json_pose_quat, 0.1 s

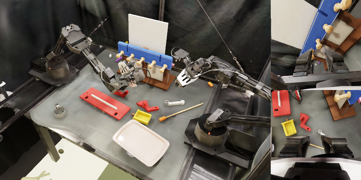R 64 -266 214, 18 55 -82, 96 -28 2, 24. L 154 6 165, 100 1 0, 1 -49 -87, 32. Camera -682 -461 855, 64 36 -68, 49 -87 0
{"right": {"position": [0.064, -0.266, 0.214], "rotation": [0.173, -0.761, -0.573, -0.250], "gripper": 0.024}, "left": {"position": [0.154, 0.006, 0.165], "rotation": [0.362, -0.611, 0.354, -0.608], "gripper": 0.032}}

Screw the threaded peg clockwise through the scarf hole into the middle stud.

{"right": {"rotation": [0.173, -0.760, -0.574, -0.251], "gripper": 0.025}, "left": {"position": [0.151, 0.004, 0.158], "rotation": [0.349, -0.616, 0.354, -0.611], "gripper": 0.033}}
